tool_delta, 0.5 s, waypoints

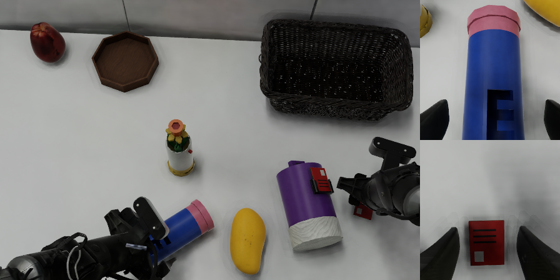R 303 922 298, 9 97 23, 95 -1 -32, 51. L -93 880 203, 45 83 34, 56 3 -83, 79. Camera 951, 0 91 41, 100 0 0

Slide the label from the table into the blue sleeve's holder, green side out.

R502499521501502501499 L500500500500500500501
